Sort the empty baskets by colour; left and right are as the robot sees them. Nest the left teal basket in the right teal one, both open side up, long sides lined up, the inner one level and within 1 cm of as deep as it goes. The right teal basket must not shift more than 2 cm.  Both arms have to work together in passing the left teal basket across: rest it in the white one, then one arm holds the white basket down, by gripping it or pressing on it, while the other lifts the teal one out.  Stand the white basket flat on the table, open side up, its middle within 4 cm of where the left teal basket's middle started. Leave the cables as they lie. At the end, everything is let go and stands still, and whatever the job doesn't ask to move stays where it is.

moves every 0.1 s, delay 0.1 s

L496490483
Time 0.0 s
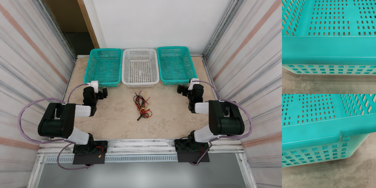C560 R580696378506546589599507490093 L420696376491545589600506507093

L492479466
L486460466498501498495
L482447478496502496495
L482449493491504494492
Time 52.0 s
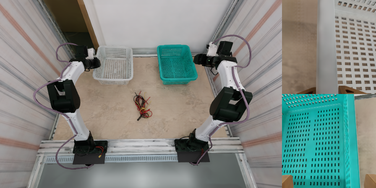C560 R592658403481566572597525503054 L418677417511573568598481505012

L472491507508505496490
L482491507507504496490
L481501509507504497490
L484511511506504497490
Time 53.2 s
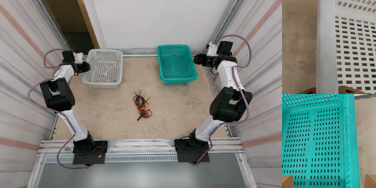C560 R592658403481566572597525503054 L399685415513572569598480503012

L502523516506502497490
L501525514505502497490
L501526513504502497490
L501528512503501497490
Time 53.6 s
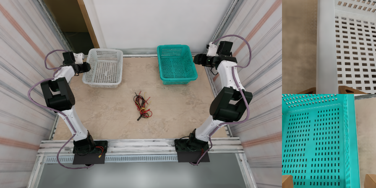C560 R592658403481566572597525503054 L399686417513569571598479502012

L501529511502501497490
L501528510502501497490
L501527508501501497490
L501526508
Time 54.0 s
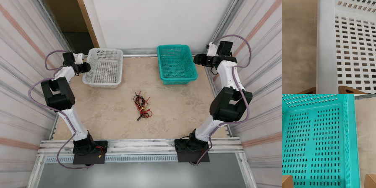C560 R592658403481566572597525503054 L399687418515568572598478501012

L501526508
L502526508
L502526508
L502526508
L502525508
L502525508
L501523507
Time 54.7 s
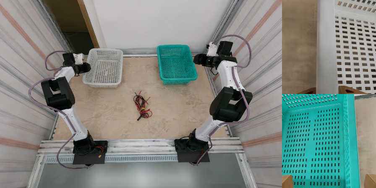C560 R592658403481566572597525503054 L399688418516568572597477500012

L500522506
L500521506
L499519506
L500516505
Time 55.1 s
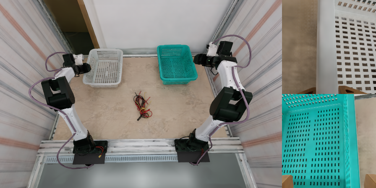C560 R592658403481566572597525503054 L399689418518567572597474500012

L499515505
L499515505500499503490
L499515505500499503490
L499515505500499503490
L500515505
L500515505
L499514504500500503490
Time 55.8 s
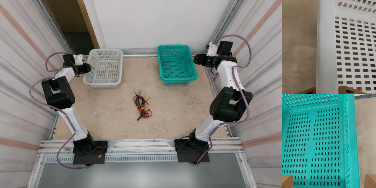C560 R592658403481566572597525503054 L399690419518567572596473500012

L499513503500500503490
L499513503500500504490
L499513503500500504490
L499513503500500504490
L499505503500500503515
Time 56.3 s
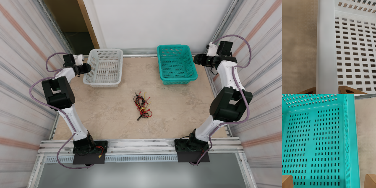C560 R592658403481566572597525503054 L399690419518566572596473500012

L499498503500500503515
L499495503500500503533
L499490503500500502521
L496470493500500502519
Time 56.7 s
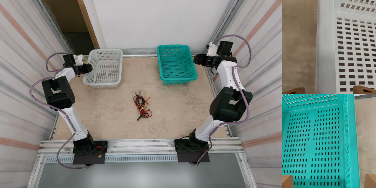C560 R592659403481566572597525503054 L398691419516567572597475501041

L494451483500500501509
L498439466501500501506
L502426454503500501500
L503437463505501501500
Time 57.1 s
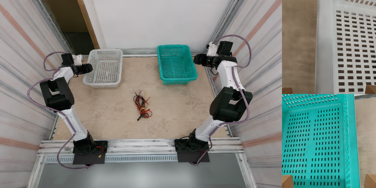C560 R592659403481566572597525503054 L398685414516569570597476502055

L507458467
L510482473
L511496471495501497500
L510490474497501498500
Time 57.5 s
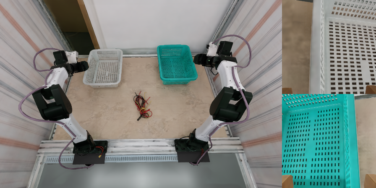C560 R592659403481566572597525503054 L398673406514567573598478501055

L508480478
L507476482
L506479483
L506483483
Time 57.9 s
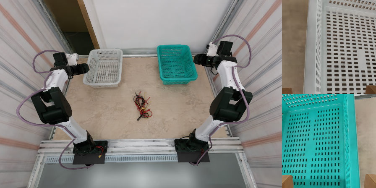C560 R592659403481566572597525503054 L400672402515568572598478501055

L506485483
L506484483
L505484486
L504485488
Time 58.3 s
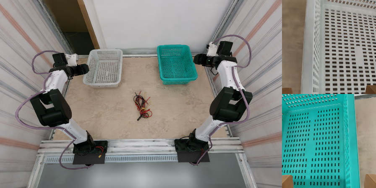C560 R592659403481566572597525503054 L400671399515568572598478501055

L504487490
L504488490
L503488490
L503487491
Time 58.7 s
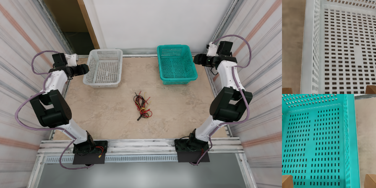C560 R592659403481566572597525503054 L400671399515568572598478501055

L503487491
L503487491
L503487491
L503487491
L503487491
L503488492
L503492495
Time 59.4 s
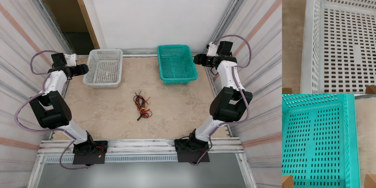C560 R592659403481566572597525503054 L400668397515568572598478501055

L503498498
L502503499
L502503499
L501502500
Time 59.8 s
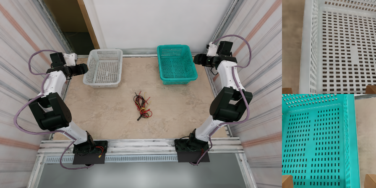C560 R592659403481566572597525503054 L401667396515567573597478500055

L501502500
L501502500
L501502500
L501502500
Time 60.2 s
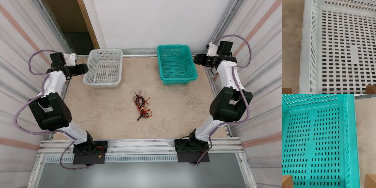C560 R592659403481566572597525503054 L401667396515567573597478500055

L501502500
L501502500
L501502500
hold
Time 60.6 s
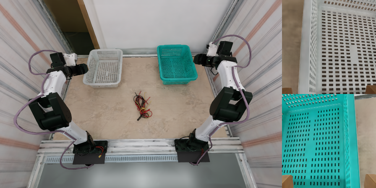C560 R592659403481566572597525503054 L401667396515567573597477500055

hold
hold
hold
hold
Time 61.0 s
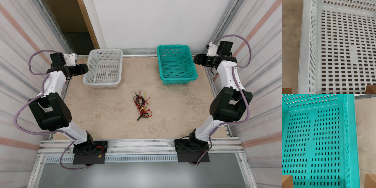C560 R592659403481566572597525503054 L401667396516567573597477500055

done
